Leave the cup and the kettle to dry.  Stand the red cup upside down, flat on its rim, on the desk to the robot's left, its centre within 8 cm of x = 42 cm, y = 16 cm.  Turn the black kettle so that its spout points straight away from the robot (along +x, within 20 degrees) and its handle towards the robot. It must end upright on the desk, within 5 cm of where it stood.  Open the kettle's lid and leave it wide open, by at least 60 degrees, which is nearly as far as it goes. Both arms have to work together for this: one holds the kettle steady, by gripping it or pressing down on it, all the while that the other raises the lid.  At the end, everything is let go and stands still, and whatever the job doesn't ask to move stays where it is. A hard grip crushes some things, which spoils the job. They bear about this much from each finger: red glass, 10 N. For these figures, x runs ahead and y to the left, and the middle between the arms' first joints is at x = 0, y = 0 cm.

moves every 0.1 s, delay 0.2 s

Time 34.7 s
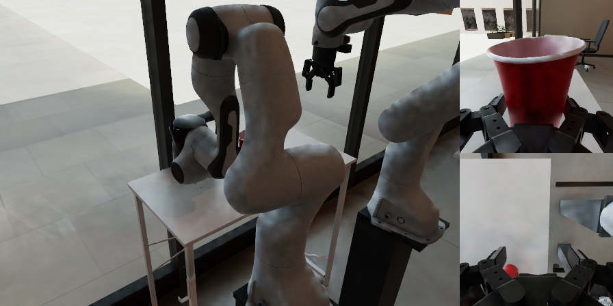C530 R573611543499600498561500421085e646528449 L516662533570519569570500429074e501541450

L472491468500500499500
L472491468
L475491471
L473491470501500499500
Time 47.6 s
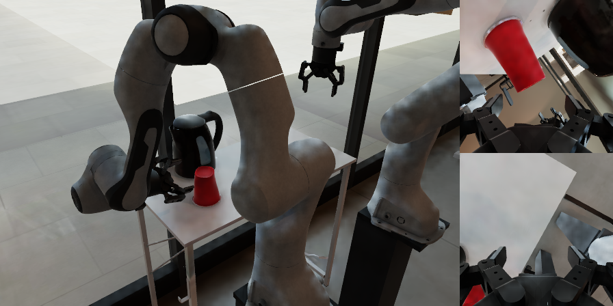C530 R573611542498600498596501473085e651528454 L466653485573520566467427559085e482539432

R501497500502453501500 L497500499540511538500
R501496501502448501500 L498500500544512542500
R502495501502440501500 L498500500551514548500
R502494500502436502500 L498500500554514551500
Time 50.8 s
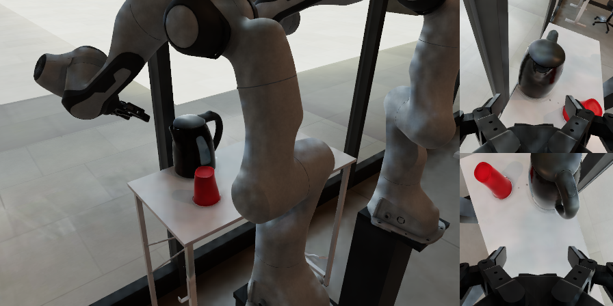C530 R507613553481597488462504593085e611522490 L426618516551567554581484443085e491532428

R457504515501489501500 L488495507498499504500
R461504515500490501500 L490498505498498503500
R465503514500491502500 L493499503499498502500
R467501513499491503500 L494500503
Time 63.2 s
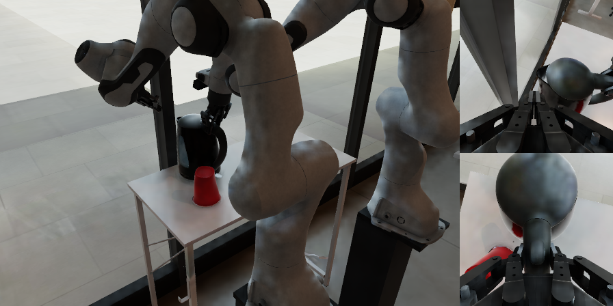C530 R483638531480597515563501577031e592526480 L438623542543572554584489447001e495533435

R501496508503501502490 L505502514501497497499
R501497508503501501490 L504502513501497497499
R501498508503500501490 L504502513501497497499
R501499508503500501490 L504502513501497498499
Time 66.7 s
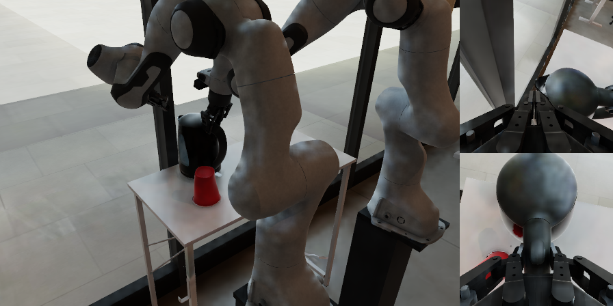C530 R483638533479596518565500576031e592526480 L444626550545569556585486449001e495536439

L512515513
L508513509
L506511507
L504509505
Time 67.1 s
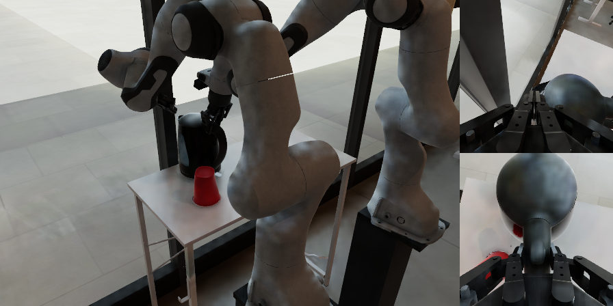C530 R483638533479596518565500576031e592526480 L448630555545569556585486449001e495537441

L503509504
L503510503
L503511503500499503499
L503511502500499503499
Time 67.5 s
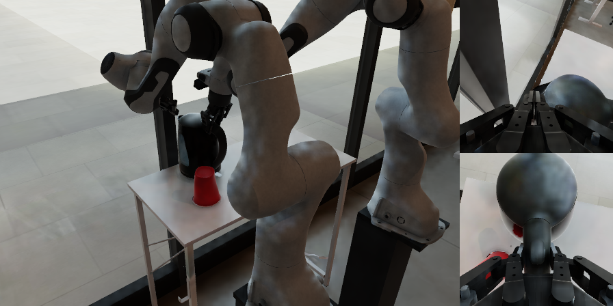C530 R483638533479596518565500576031e592526480 L449632556545569556585485450001e495538442

L503510502500500503499
L503508502
L502506501501500503499
L501504501501500503499
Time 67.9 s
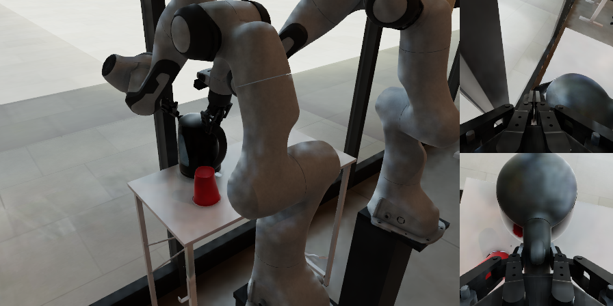C530 R483638533479596518565500576031e592526480 L449634556545570556585485450001e494538443

L501503501501500503499
L501503501501500503499
L501503501501500503499
L502503501
L503503499
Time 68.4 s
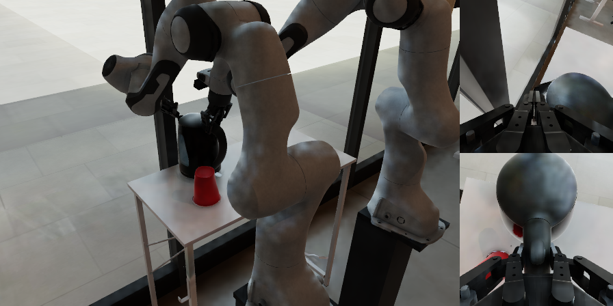C530 R483638533479596518565500576031e592526480 L449635556544570556585486450001e495538443

L502502498
L501501497
L500500497
L500499497
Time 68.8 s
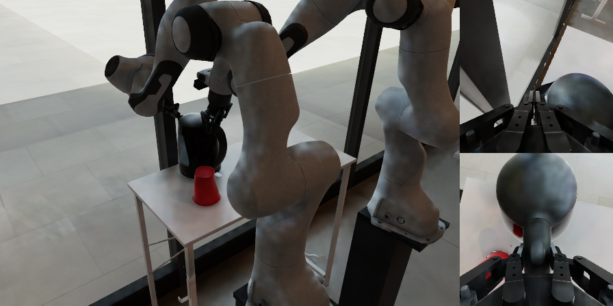C530 R483638533479596518565500576031e592526480 L450636557543570556586488450001e495538443

L500499498
L501498499
L501497499
L501497499
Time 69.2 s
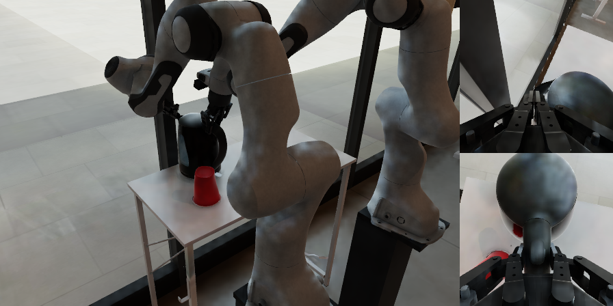C530 R483638533479596518565499576031e592526480 L450636557543571556586488450001e495538443

L501497499
L501498499
L501498499
hold
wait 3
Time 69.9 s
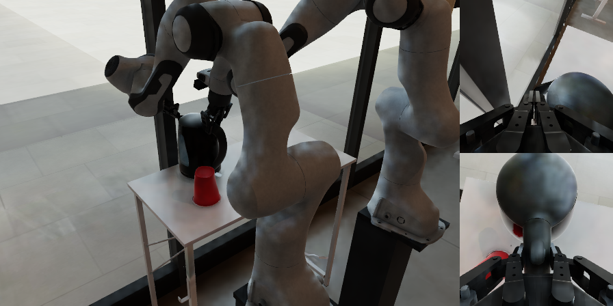C530 R483638533479596518565499576031e592526480 L450635556543571556586488450001e495538443

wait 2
L501500499
L503500498
L507500495
L510499492
L513498489
L515498488
L517499486
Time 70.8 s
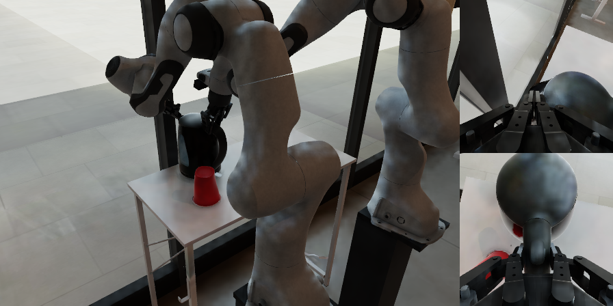C530 R483638533480596518565499576031e592526480 L451635555543570557586487450001e496537442

L519501486
R498498502 L519501486
R498498503 L520501486
R497498504 L519500487499503498499
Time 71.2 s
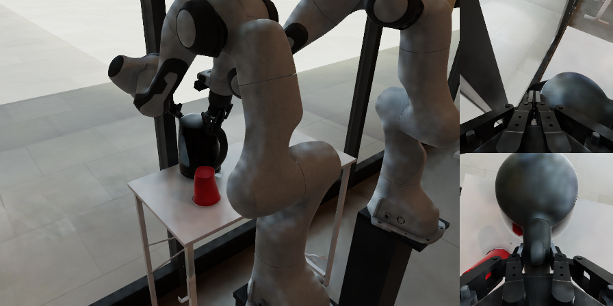C530 R484639532480597517565499576031e592526480 L452634554541571558587489452001e498535440

R496498505 L518498488499503498499
R495497506 L518496489499503498499
R495498506 L518494490499503498499
R495498506 L519493490498504498499
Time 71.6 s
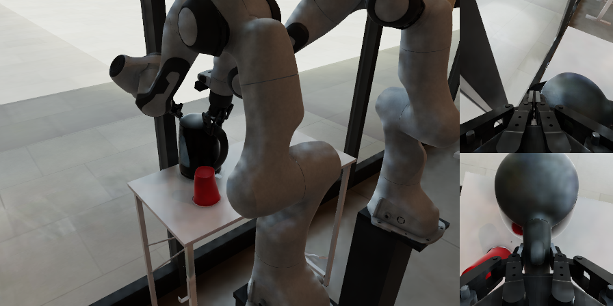C530 R484639531481597517565500576031e592526480 L453633553540570559588490453001e499534439

R495497506 L519492490498504497499
R495497506 L519492490498504497499
R495498506 L520491489497504497499
R495498506 L521489489497504497499
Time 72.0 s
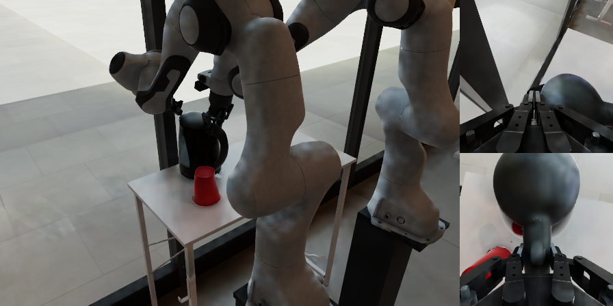C530 R484639531481597517565500576031e592526480 L453630553539570560588491453001e500533437

R495498506 L522486488496504497499
R495498506 L524483485496503496499
R495498506 L526481483495503497499
R495498506 L529480480495504497499
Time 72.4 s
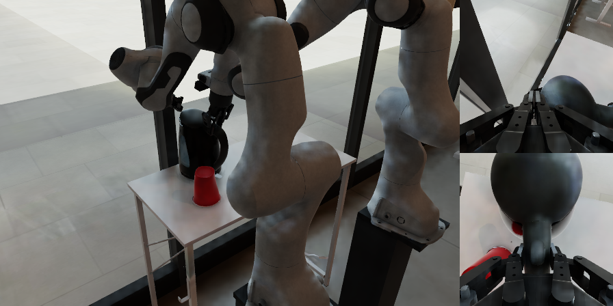C530 R484639531481597517565500576031e592526480 L454625552539569561588492453001e502531435

R495498506 L532479477495504497499
R495498506 L535481475495504497499
R495498505 L536484473494504498499
R495498505 L535489473494504498499
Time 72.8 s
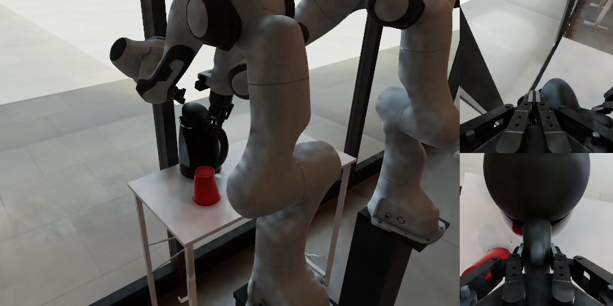C530 R485639531481597517565500576031e592526480 L458617549540568561588491452001e505527429

R495498504 L533494474494503499499
R494498504 L527498477494502499499
R494498503 L523502480494502499499
R495498503 L515505486494502500499
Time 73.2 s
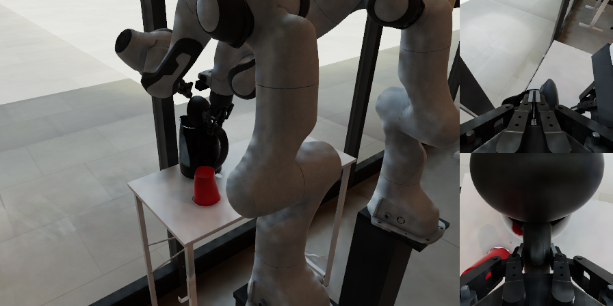C530 R485639532480597517565500576031e592526480 L465611544542568561587490451001e510524423

R495497504 L511506490494503499499
R495497505 L498505497494503499499
R495497505 L487504503494503499499
R495497505 L486504504494503499499
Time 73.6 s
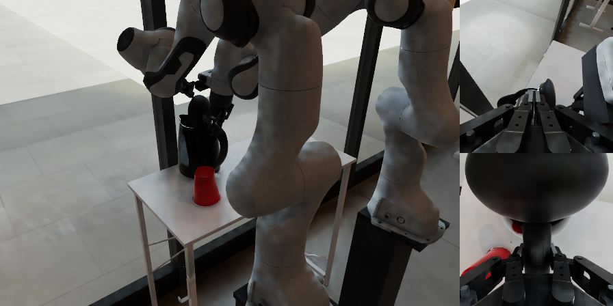C530 R485639532480597517565500576031e592526480 L465611543541568561587491452001e511523421

R495497505 L478503509495503499499
R497498504 L473503512495502500499
R498498502 L471503514495502500499
L471503514495502500499
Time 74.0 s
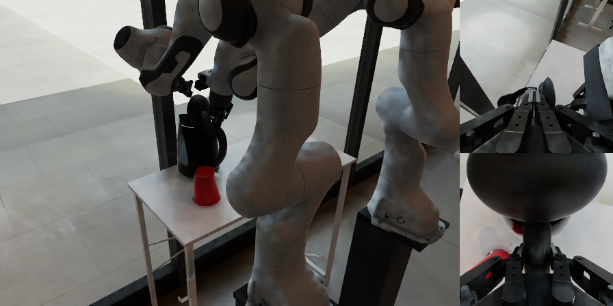C530 R484638533479596518565500576031e592526480 L462610544542568560587490451001e510524423

L474503514496502500499
R500501497 L478504512496501500499
R501501497 L480504511496501500499
R501501497 L482504509496501499499
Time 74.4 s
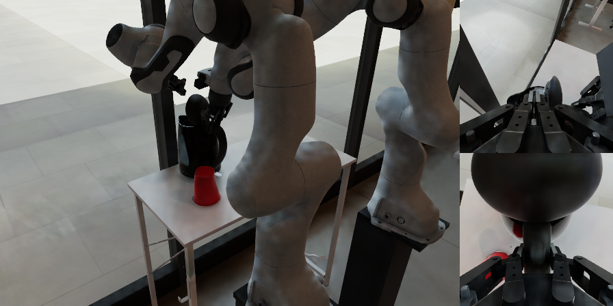C530 R483638533478596518565500576031e592526480 L457609546542568560586490451001e507526426

R501501497 L482503509496502499499
R501501497 L481503509496502500499
R501501497 L482504508496501500499
R502501497 L485505507495501500499
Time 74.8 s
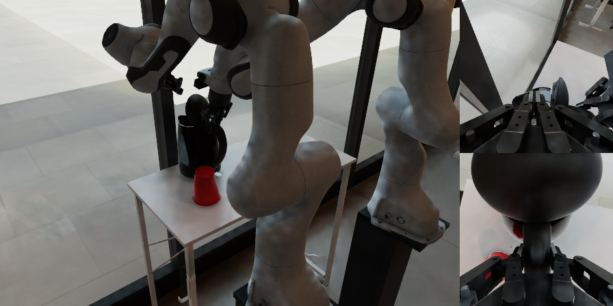C530 R483638533478596518565500576031e592526480 L455609548542568560586489451001e505527428

R502502497 L488505505495501500499
R502502498 L490505504495501500499
R502502498 L490505504496501500499
R502502498 L491505504496501500499
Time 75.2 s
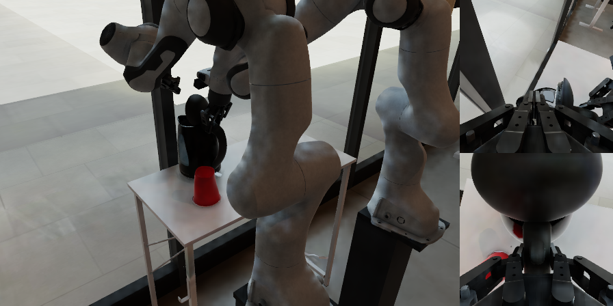C530 R483638533479596518565500576031e592526480 L453609548542568559586489451001e504528429

R502501498 L491504505497501500499
R502501499 L493502505
R502501499 L496500504
L500498503
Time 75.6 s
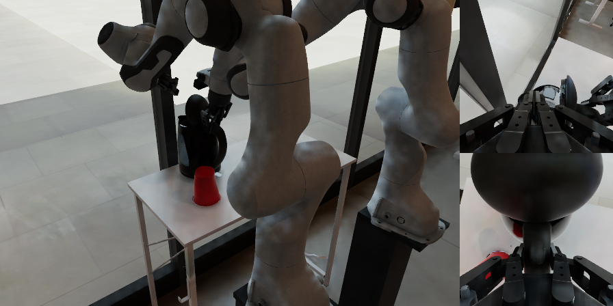C530 R483638533479596518564499576031e592526480 L451611549543570557586488451001e503529431

L502498501
L503497499
L502498498
L501499497
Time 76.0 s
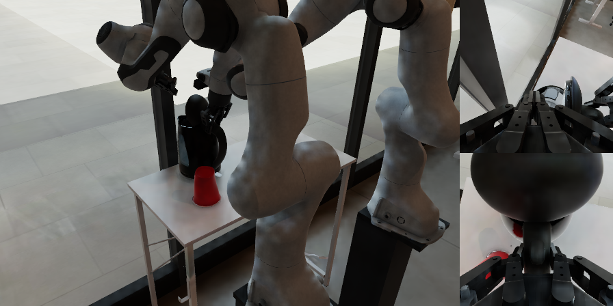C530 R483638533479596518565499576031e592526480 L450611550543570556586487450001e502529432

L501499497
L501499497
L502499497
L502499497
L502499497
L502499497
L502499497
L502500497
L502501498
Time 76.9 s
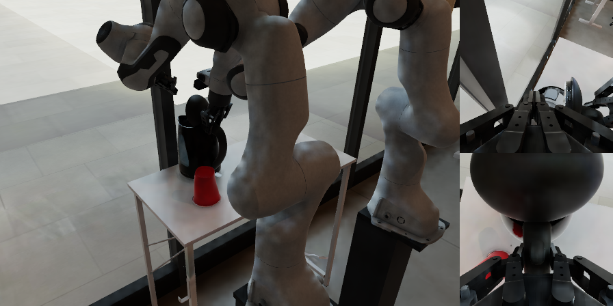C530 R483638533479596518565499576031e592526480 L450610550543570557586488450001e502529431

L501501499
hold
hold
hold
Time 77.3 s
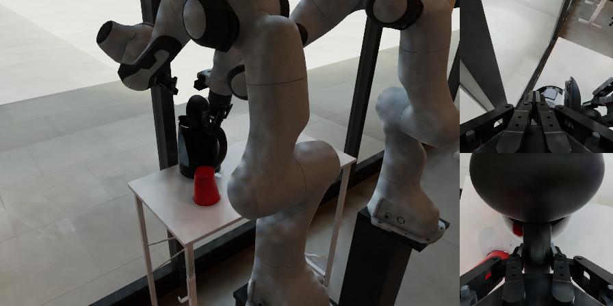C530 R483638532480596518565499576031e592526480 L451610549543570556586487450001e502529431

hold
R500499501500500500540 L497500499
R499499501500500500540 L496499496
R499499501500500500540 L491498490500500500540
R499499501500500500540 L486496483500500500540
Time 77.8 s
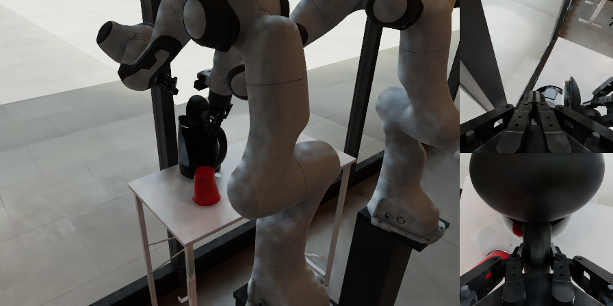C530 R483638532480596518565499576039e592526480 L451610549543570556586487450001e502529431

R500499501500500500535 L481495475500501500540
R500499501500500500523 L479493470500501500540
R503490499500500500512 L478492467501501500540
R505481497 L478492467501501500540
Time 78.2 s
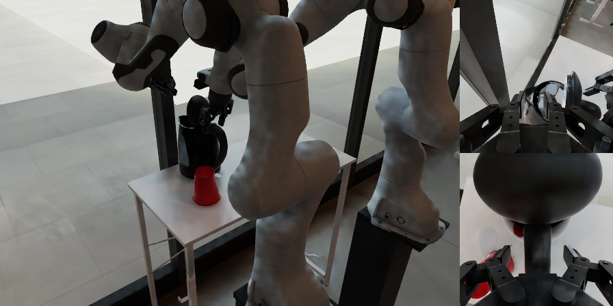C530 R483638533479596518565500576084e593526480 L446609544542571556586487451039e501528429

R508469493 L480493468501502500534
R510462490 L482494471501502500521
R510464488 L486495478501502501509
R509468488 L490497483
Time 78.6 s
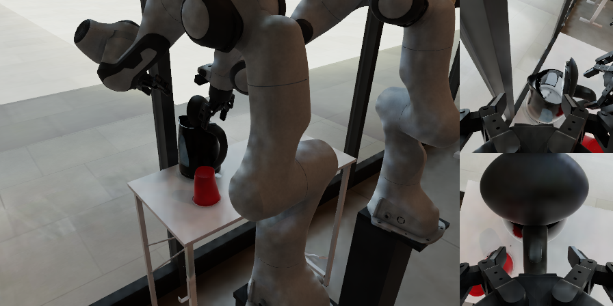C530 R484631533479596520565499576085e597524482 L439607534542571556587486452085e501527426

R508475489 L493497488
R506481490 L495498490
R505486491 L496498491
R503489491 L496498492
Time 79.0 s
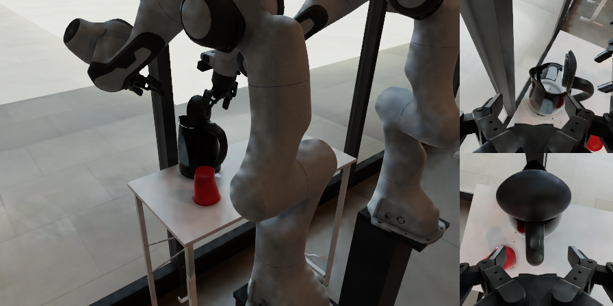C530 R487621531478596519565500576085e605522485 L436606530542571556587487452085e500527424

R502492491 L496498493
R502492491 L497498493
R501492492 L497498494
R501491492 L497498494
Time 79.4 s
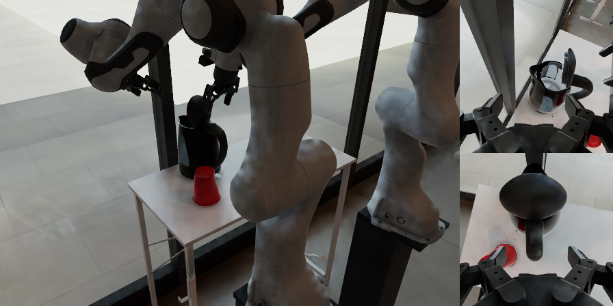C530 R488618531478596519565500576085e609521486 L435606528542571556587487452085e500527424

R501490492 L497498494
R500492493 L498499495
R500495493 L498499496
R499498494 L499499498
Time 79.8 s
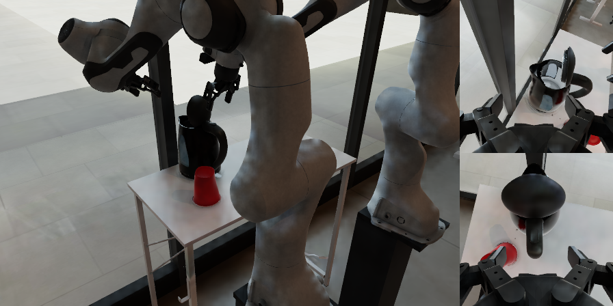C530 R488616530478596518565500576085e610521486 L434605527542571556587487452085e500527424

R499499494 L499499498
R499500494 L500499498
R499500495 L500499498
R499500495
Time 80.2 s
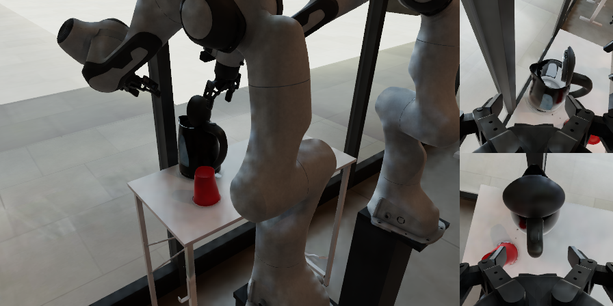C530 R489615530478596518565500576085e611521487 L434605527542571556587487452085e500527423

R498499497
R498500499
hold
hold
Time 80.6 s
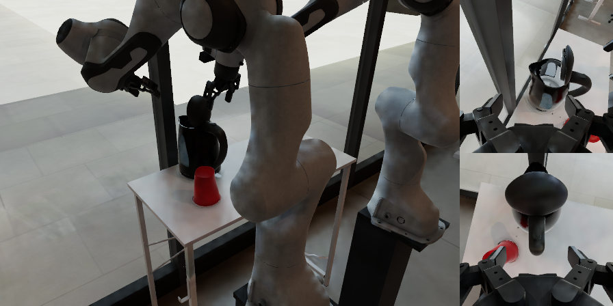C530 R488615528479596518565500576085e611521486 L434605526543571556586488450085e500527423

hold
hold
hold
hold
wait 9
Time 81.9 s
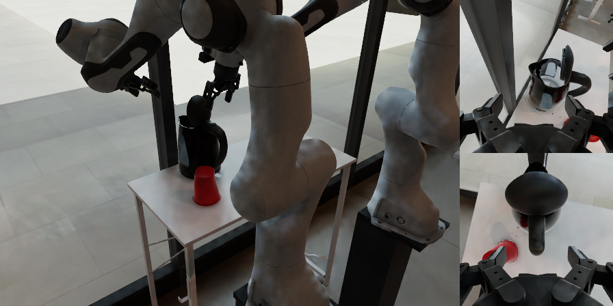C530 R488615528479596518565500576085e611521486 L434605526543571556586488450085e500527423

hold
hold
hold
hold
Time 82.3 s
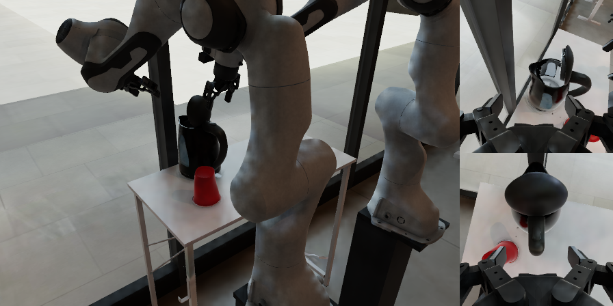C530 R488615529479596518565499576085e610521486 L434605526543571556586488450085e500527423

hold
hold
hold
hold
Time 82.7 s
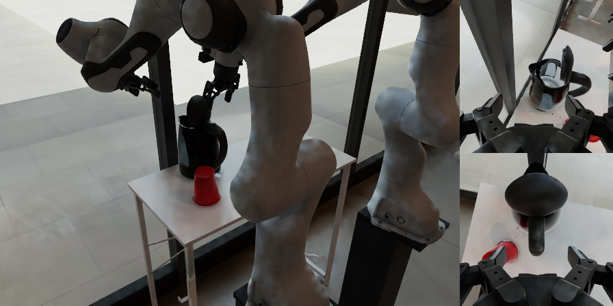C530 R488615529479596518565499576085e610521486 L434605526543571556586488450085e500527423

hold
hold
hold
hold
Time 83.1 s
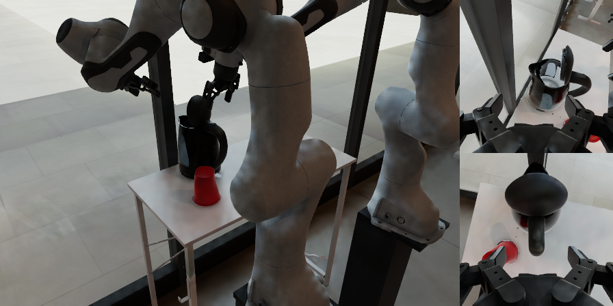C530 R488615529479596518565499576085e610521486 L434605526543571556586488450085e500527423

done
